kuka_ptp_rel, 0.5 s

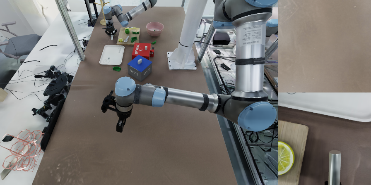R joints 57 -42 48 -68 125 -57, 731 -342 37, -1 -1 -100, 99 16 -1, 17. L joints -92 -84 -104 -90 -133 7, 475 804 275, 11 5 -99, -21 -97 -7, 87. Camera 377 1125 1005, 2 -58 -81, -100 -3 0

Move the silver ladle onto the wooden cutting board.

R: PTP_REL {A1 -0.23, A2 0.23, A3 -0.91, A4 0.82, A5 -0.11, A6 0.25}
R: GRIP(0.6)
